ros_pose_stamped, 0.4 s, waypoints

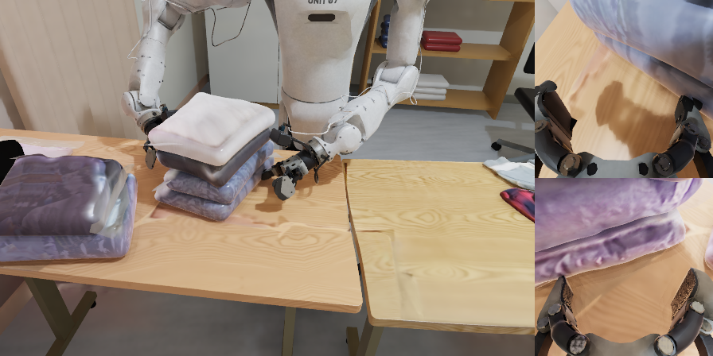R 262 -390 44, 68 59 -44, 71 -67 20, 120. L 352 -116 48, 46 -79 -40, -89 -38 -26, 119. Camera 1142 -62 622, -82 -5 -57, -8 100 1
right_pose: {position: {x: 0.2615, y: -0.3897, z: 0.0445}, orientation: {x: -0.757, y: -0.383, z: -0.514, w: 0.129}}
right_gripper: {position: 0.1202}
left_pose: {position: {x: 0.3519, y: -0.1159, z: 0.0477}, orientation: {x: 0.658, y: -0.518, z: 0.506, w: 0.204}}
left_gripper: {position: 0.1188}

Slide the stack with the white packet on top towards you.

right_pose: {position: {x: 0.2625, y: -0.3794, z: 0.0521}, orientation: {x: -0.749, y: -0.380, z: -0.525, w: 0.139}}
left_pose: {position: {x: 0.3448, y: -0.1281, z: 0.0574}, orientation: {x: 0.651, y: -0.515, z: 0.512, w: 0.222}}
left_gripper: {position: 0.1202}
